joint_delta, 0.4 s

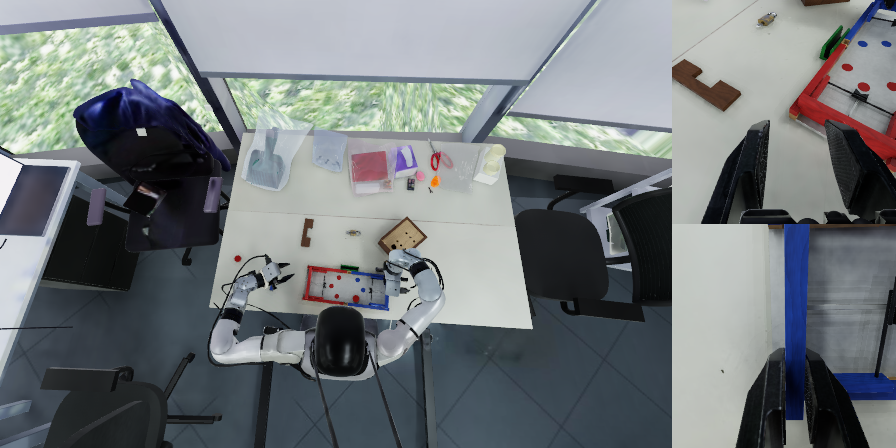R joints -89 -61 101 23 4 -66 69, 210 -178 37, -35 2 -93, 8 100 -1, 10. L joints 18 85 4 -8 -57 -6 -50, 236 190 96, 42 -77 -47, -88 -48 1, 37. Camera 70 26 1122, 32 0 -95, 5 -100 1

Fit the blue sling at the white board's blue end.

R507508495506488499492490 L500500500500500500500501
